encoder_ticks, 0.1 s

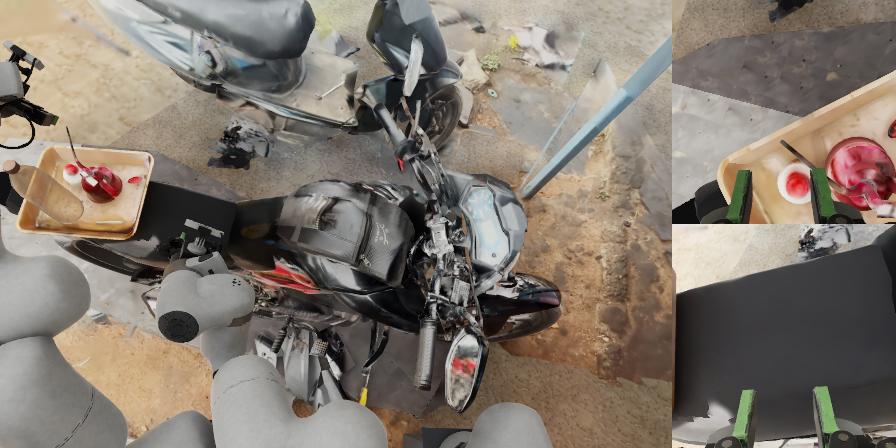R joints -82 -56 131 -96 -8 174 106, 478 367 933, 72 27 -64, -11 -86 -49, 38. L joints 35 34 -5 -72 -12 125 67, 711 684 1117, 40 -1 -92, -44 -88 -18, 38. Camera 111 -21 1910, 40 3 -92, 3 -100 -2
1110,1406,3540,952,1956,4031,3257,38,2446,2433,1993,1234,1914,3465,2812,38

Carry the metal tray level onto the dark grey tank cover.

1109,1406,3540,952,1956,4031,3257,38,2511,2544,1963,1376,1795,3442,2749,38
